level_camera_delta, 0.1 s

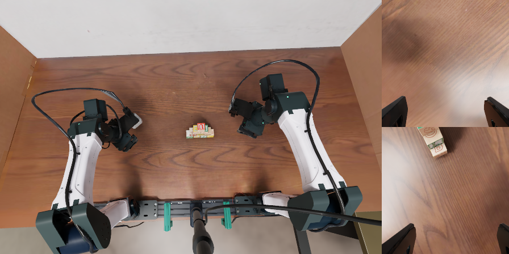R 186 682 251, -30 94 13, 39 0 92, 65. L -240 732 222, 23 94 25, 73 0 -68, 65. Camera 864, -1 94 33, 100 1 0

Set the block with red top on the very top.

done
